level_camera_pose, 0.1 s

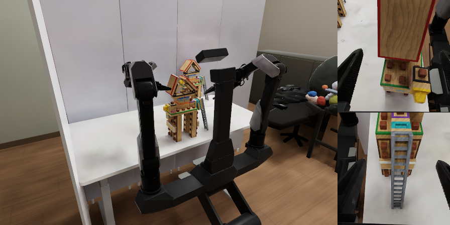R 233 392 1107, -86 31 -40, -42 0 91, 82. L -25 307 1000, 81 28 51, 54 -4 -84, 95. Camera 613, 0 41 91, 100 0 0
R558598527414531460458500591082 L494577500581528551554496416095

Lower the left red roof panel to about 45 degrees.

R558598527414531460458500591084 L496575501584526547549498413095
